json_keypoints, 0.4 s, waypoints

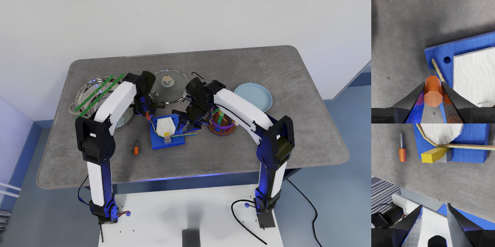R 273 3 164, -19 56 -81, -5 -83 -56, 25. L 394 148 101, 8 1 -100, -12 -99 -2, 18. Camera -118 -3 891, 50 -2 -87, -7 -100 -2
{"right": {"points": [295.6, -64.1, 261.3, 274.0, 21.3, 176.8, 271.9, -16.2, 151.5]}, "left": {"points": [384.7, 147.3, 221.0, 391.5, 129.3, 101.0, 396.1, 167.2, 101.6]}}

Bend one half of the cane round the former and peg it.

{"right": {"points": [295.6, -64.2, 261.3, 274.0, 21.4, 176.8, 271.9, -16.6, 151.3]}, "left": {"points": [393.6, 130.4, 220.0, 401.1, 120.2, 100.2, 403.3, 140.1, 100.4]}}
